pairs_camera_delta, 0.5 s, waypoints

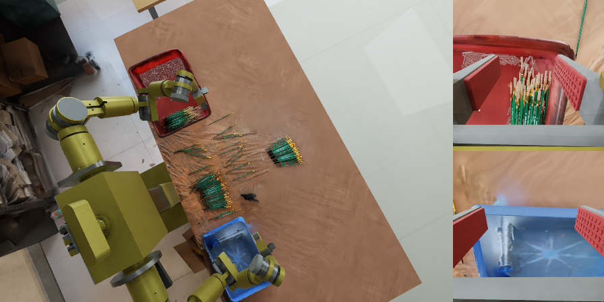R 164 455 1127, -3 8 100, 48 87 -5, 83. L -129 -261 1185, 7 4 100, 48 87 -7, 58. Camera 1287, 0 -8 -100

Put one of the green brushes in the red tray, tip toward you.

R: position x=+0 y=+0 z=+0 rotation rx=+0.0 ry=-0.1 rz=-0.1 | L: position x=+29 y=+16 z=+1 rotation rx=+0.0 ry=+0.2 rz=+0.4 grip=-10
